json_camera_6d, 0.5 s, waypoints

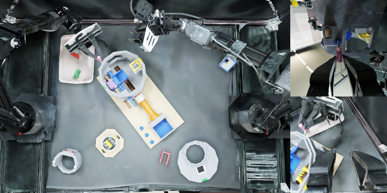R -48 -227 711, -78 -7 62, 32 -90 31, 24. L -178 -151 720, 63 77 -8, 78 -62 12, 10. Camera 846, 2 -10 -99
{"right": {"position": [-0.048, -0.227, 0.711], "rotation": [-0.535, -0.440, -0.721, 0.320, -0.896, 0.309], "gripper": 0.024}, "left": {"position": [-0.178, -0.151, 0.720], "rotation": [-0.044, 0.134, 0.990, 0.775, -0.621, 0.119], "gripper": 0.010}}

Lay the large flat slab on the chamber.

{"right": {"position": [-0.048, -0.226, 0.711], "rotation": [-0.536, -0.439, -0.721, 0.320, -0.896, 0.307], "gripper": 0.025}, "left": {"position": [-0.179, -0.151, 0.721], "rotation": [-0.047, 0.140, 0.989, 0.771, -0.624, 0.125], "gripper": 0.025}}
